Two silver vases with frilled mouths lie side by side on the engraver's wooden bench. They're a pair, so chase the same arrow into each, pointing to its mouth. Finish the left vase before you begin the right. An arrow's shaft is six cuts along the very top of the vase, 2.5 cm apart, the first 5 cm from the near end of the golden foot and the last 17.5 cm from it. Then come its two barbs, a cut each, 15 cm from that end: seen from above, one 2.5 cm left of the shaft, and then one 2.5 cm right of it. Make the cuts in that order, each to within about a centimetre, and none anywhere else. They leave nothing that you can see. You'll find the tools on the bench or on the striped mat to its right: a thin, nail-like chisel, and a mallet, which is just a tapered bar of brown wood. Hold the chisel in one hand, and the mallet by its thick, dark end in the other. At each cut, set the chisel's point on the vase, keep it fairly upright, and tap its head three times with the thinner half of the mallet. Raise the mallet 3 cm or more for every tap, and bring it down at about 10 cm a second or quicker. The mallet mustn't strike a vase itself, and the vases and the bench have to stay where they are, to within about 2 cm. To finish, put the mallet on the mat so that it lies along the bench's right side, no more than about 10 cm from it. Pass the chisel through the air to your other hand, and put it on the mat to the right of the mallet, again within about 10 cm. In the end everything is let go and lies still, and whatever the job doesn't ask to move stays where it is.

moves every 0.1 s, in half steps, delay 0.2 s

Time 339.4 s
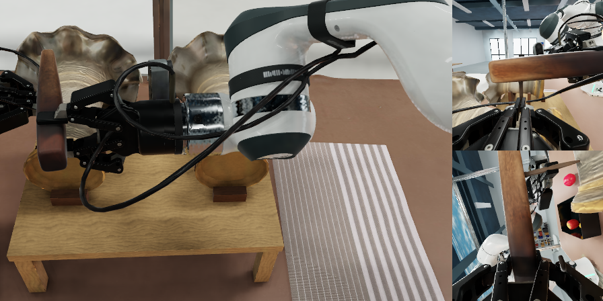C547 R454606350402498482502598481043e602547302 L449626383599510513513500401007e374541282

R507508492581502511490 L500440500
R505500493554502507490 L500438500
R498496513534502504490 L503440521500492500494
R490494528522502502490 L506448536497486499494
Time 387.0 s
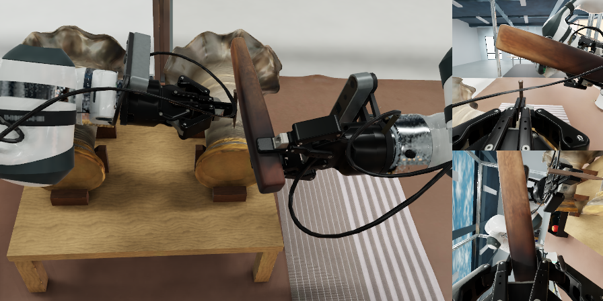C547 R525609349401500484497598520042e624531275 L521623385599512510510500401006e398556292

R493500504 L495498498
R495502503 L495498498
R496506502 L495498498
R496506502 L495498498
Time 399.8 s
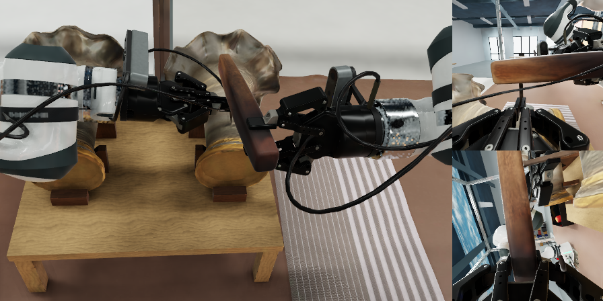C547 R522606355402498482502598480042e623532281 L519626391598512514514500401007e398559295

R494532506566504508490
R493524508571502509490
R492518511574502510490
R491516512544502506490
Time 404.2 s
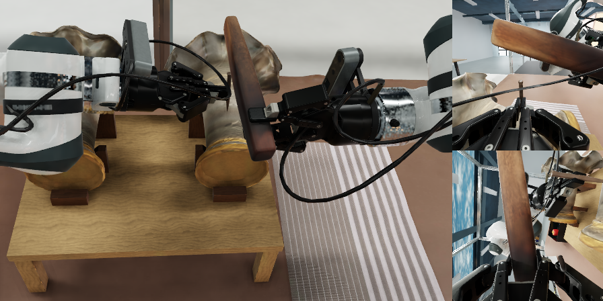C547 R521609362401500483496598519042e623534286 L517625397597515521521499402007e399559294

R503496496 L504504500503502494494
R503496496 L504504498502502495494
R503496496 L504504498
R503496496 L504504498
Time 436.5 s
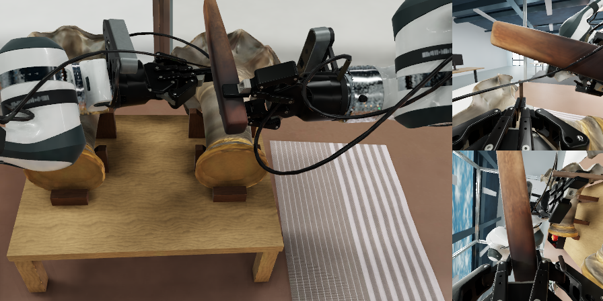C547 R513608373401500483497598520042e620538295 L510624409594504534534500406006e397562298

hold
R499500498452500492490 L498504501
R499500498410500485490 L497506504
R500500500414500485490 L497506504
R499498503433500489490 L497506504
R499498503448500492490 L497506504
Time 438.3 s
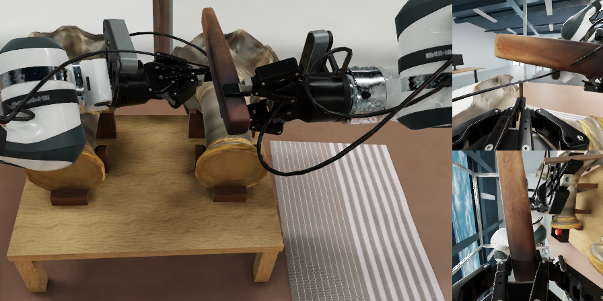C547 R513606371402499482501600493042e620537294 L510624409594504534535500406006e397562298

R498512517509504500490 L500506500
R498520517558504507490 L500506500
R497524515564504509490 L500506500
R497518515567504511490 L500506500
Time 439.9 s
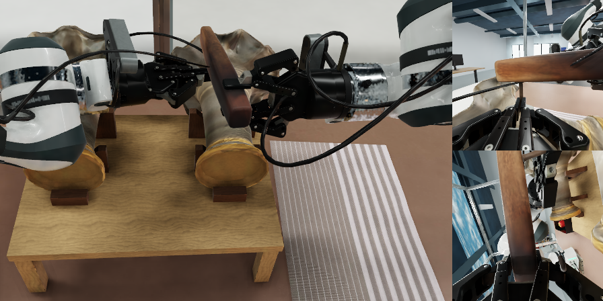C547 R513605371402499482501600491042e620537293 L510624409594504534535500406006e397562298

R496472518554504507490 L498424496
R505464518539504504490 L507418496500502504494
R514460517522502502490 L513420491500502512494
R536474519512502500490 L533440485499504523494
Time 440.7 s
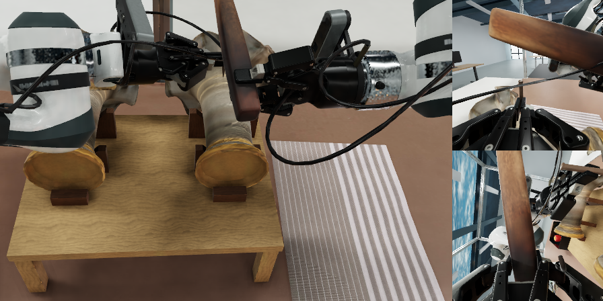C547 R519599373401500483496597524042e622536290 L517616409593518533533506406006e400561295

R547522502 L534500504503502521494
R534522500 L524510510502502517494
R529522498 L519512510501500515494
R525520500 L516506509500500512494
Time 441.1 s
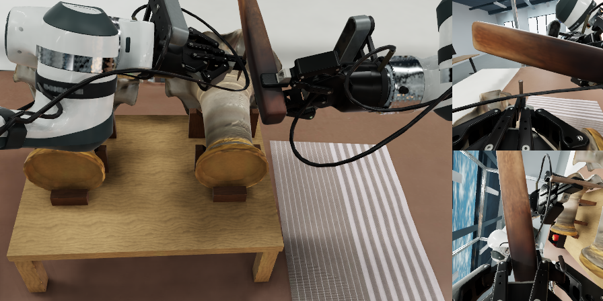C547 R527602373401500484496597524042e624535290 L523617408590530532529512405007e406562293

R522518504 L515500508500500509494
R521518505497500499490 L513496507499500507494
R516520505495500498490 L508496507499498507494
R516524505493498499490 L506498506
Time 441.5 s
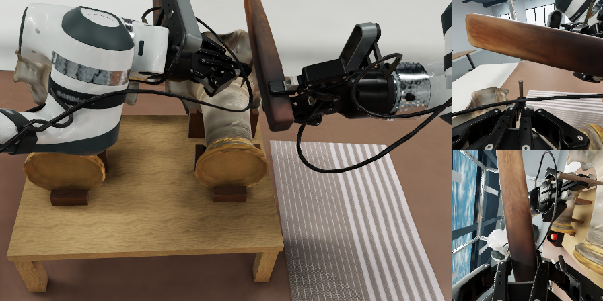C547 R529604373401500484496597524042e624535290 L526621408588535531528514405007e409565294

R515522506490498499490 L505496504
R511518508493498499490 L505492504
R507514510493498499490 L500488504
R506512511495498498490 L498484505
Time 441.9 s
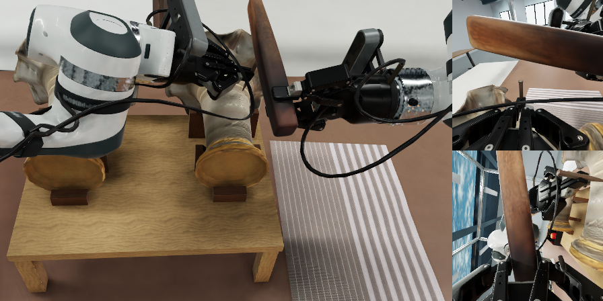C547 R531606372401500484497597522042e625535290 L527623408588537532528515405007e410567294

R506510511495498498490 L498482505
R504510511495498498490 L497482504
R504508511 L499482503
R502506512 L499484503
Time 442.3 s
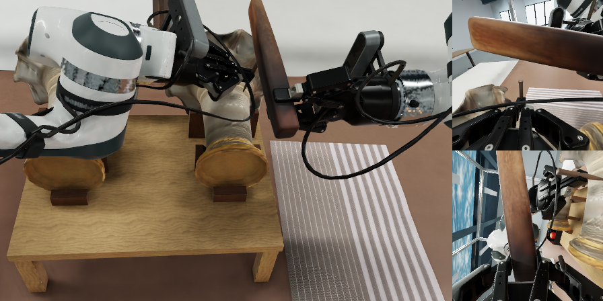C547 R531607372401501484497598521042e625536290 L527623409587537532528515405007e410567294

R500502512 L498488501
R496498509 L499494498
R497496506 L498498496
R496496502 L498500496
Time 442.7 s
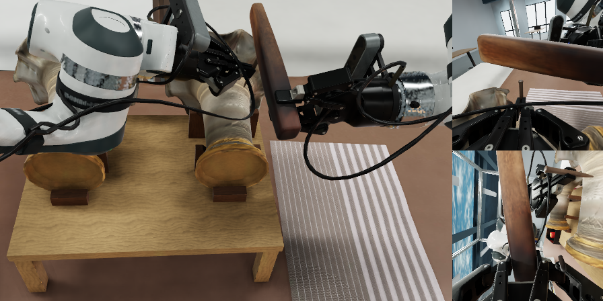C547 R532608373401500483497598519042e625536292 L527621409587537532529515405006e410567294

L498500496
L498500496
L496500497
L496500497
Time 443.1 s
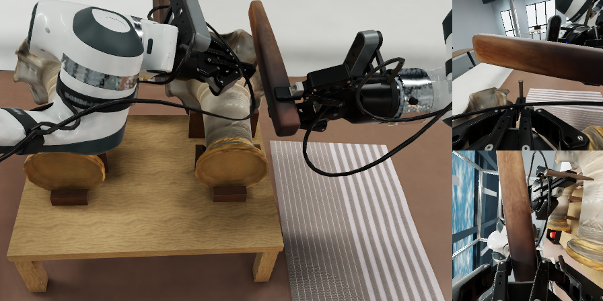C547 R531608374401500483497598520042e625536292 L527621409587537532529515405006e410567294

L498500496
L498498496
L498498496
L498498496
L498500496
L498500496
L498500496
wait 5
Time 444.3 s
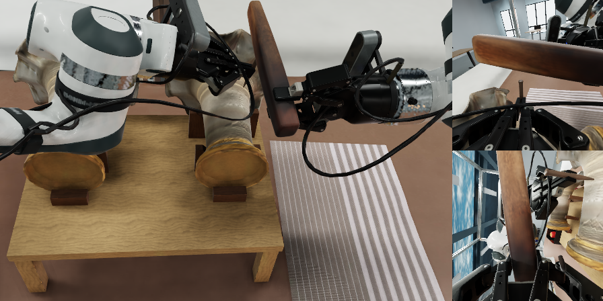C547 R531608374401500483497598520042e625536292 L527621409587537532529514405006e410567294

hold
L498500501
L498502501
R502502499 L496506502
L492510502
L490512503
L491512505
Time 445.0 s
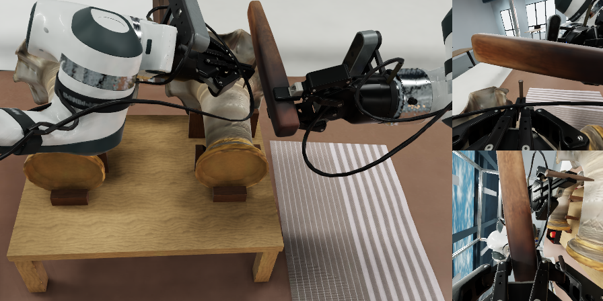C547 R531608373401500483497598519042e625536292 L526622409587537532529514405006e410566294

L491508505
R503500501 L492506507
L492504507
L494504506
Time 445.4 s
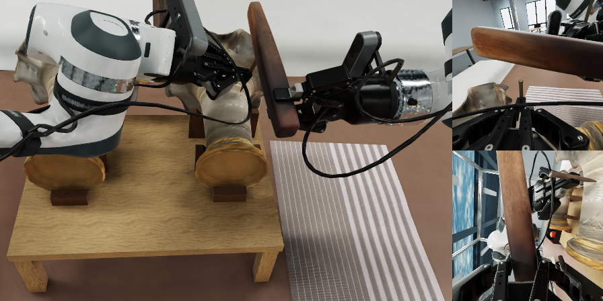C547 R531608373401500483497598519042e625536292 L525624409587538532529514405006e410566294

L496502505
L497500504505502497494
L497500504505502497494
L497500504505502497494
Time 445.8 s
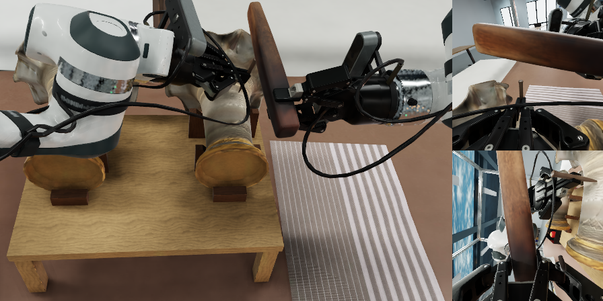C547 R531608373401500483497598519042e625536292 L525624409587539532529514405006e410566294

L497500504
L497500504
hold
hold
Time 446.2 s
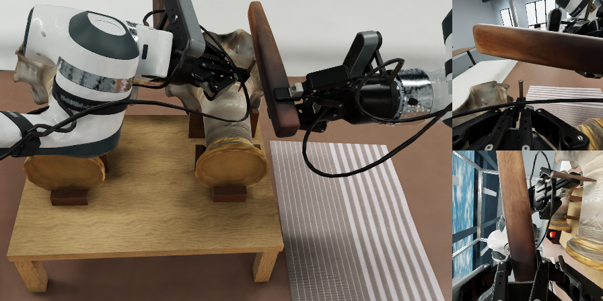C547 R532608374401501483497598519042e625536292 L525624409587537532529515405006e410566294

hold
hold
hold
hold
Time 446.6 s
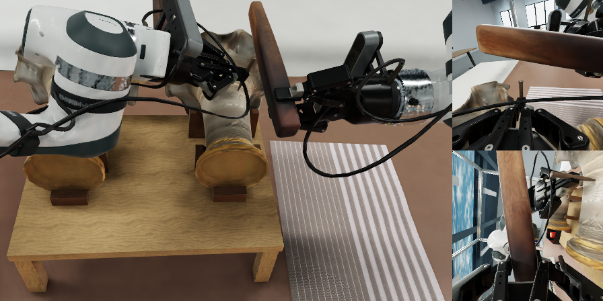C547 R532608373401501483497598519042e625536292 L524624409587537532528515405006e409566294

R500500500453500494490 L500502500
R500500500411500487490 L498500501
R500500500415500487490
R501498502433500491490
R499500503446500493490
R497512504504500500490 L496498505
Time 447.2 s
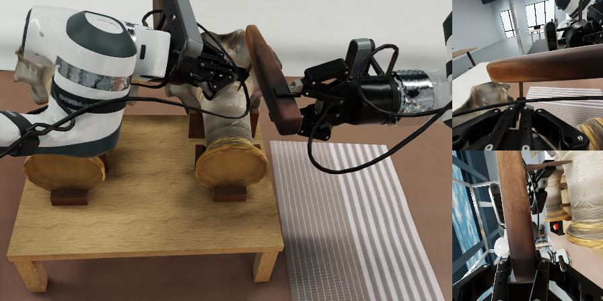C547 R532605373401500483503599484042e625536291 L525624409588537531528515405006e409566294

R497524504558500510490 L494496506
R495526503563500511490 L494496506
R495520503568500513490 L496498505
R494514506570498512490
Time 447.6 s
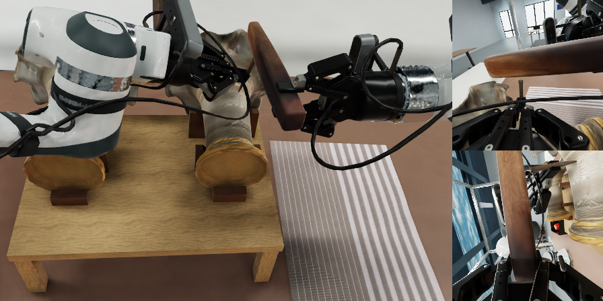C547 R533606372401501483500600504042e625535290 L524624409588537532528515405006e409566294

R493510508543498508490
R493508508511498503490
R493508508449498494490
R493508508406498485490
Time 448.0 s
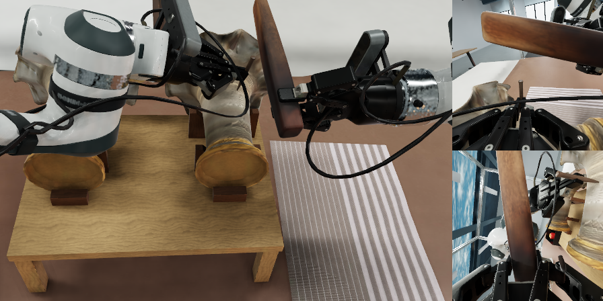C547 R533607372401501484497597524042e625535290 L524624409588537532528515405006e409566294

R493508508411498487490
R493508508429500491490
R493508508443500492490
R493512508505500502490
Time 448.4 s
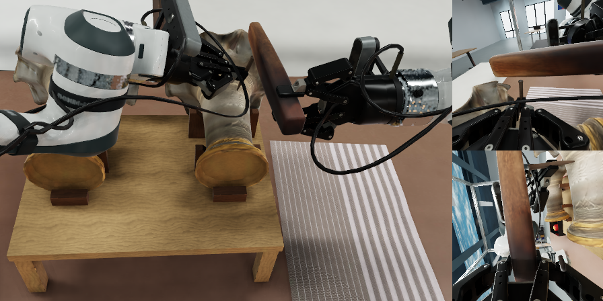C547 R533606372401501483503599487042e625535290 L524624409587537532528515405006e409566294

R492522507556500511490
R491526505563500511490
R489520506568498513490
R490514507568498513490
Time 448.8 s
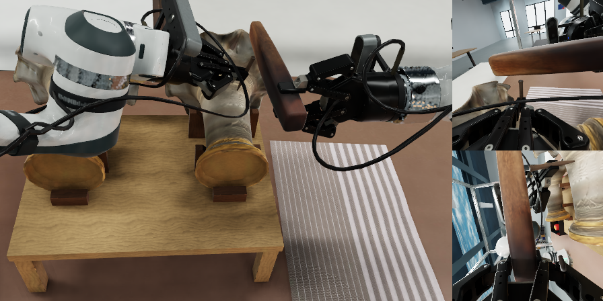C547 R533606372401501484500600501042e625535290 L524624409587537532528515405006e409566294

R489512508541498508490
R489512508508498502490
R489510508448498492490
R489510508406498485490
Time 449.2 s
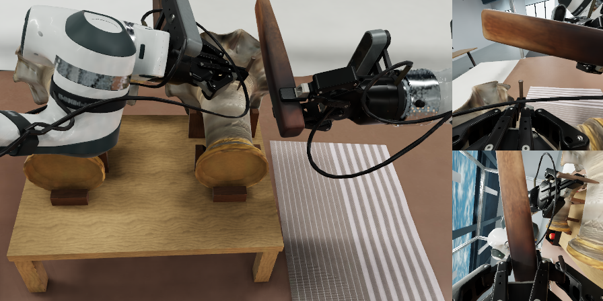C547 R533606372401501484497597525042e625535290 L524624409587537532528515405006e409566294

R489510508411498487490
R489510508429498491490
R489510508444498494490
R489512508506498503490
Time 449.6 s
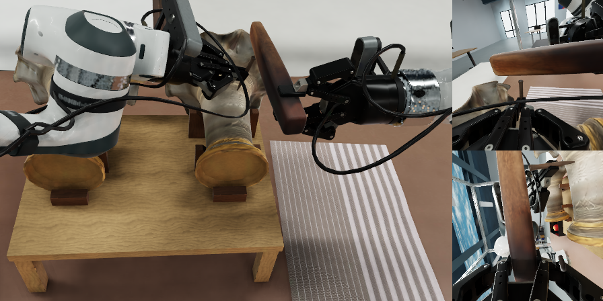C547 R533606372401501484503599487042e625535290 L524624409587537532528515405006e409566294

R489522508558500510490
R488524507563500511490
R488504507553498510490 L500480500
R488486507539498509490 L500462500
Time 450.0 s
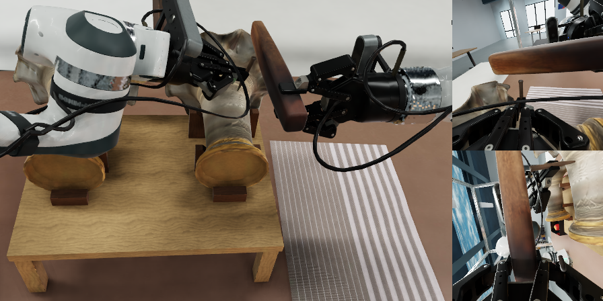C547 R534606373401500484500600502042e625535290 L524624409587537532528515405006e409566294

R486472508528498505490 L500450500
R488458507521498505490 L502440499
R488462507514498504490 L505450497
R488472507508498502490 L506464494
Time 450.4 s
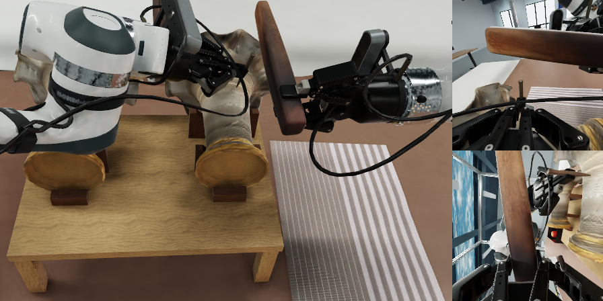C547 R533604373401500484498598518042e625535289 L523620410587537533529517406006e409565293

R488484507505498502490 L508478493
R488494507 L506486494
R488498507 L506486494
R488498507 L506486494
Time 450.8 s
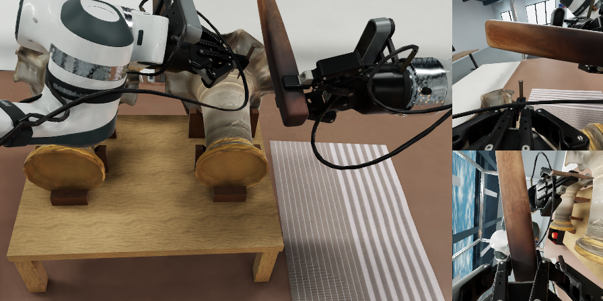C547 R533601373401501484497598520042e626534287 L524618410587537533529517406006e409564293

R488498507 L506486494
R490498507 L505486497
R494502510 L504490498
R496504509 L502496499
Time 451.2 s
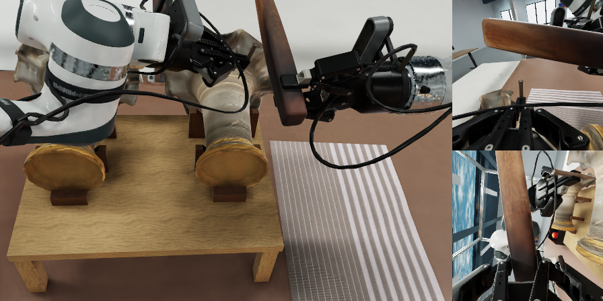C547 R532600372401501483497598521042e625534287 L524616409587537533529516406006e409564293

R498506508
R498506505
R499504503
hold
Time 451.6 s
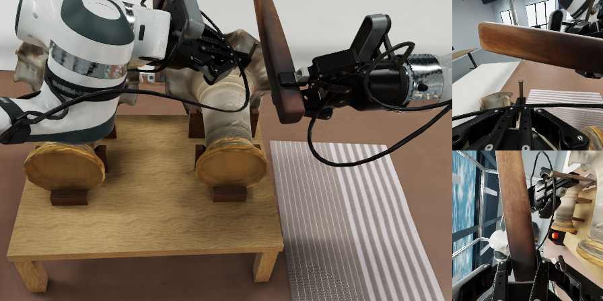C547 R532601373401501483497598521042e625535288 L524616409587537532528515405006e408564292

hold
R499496498
R501496497
R501496497
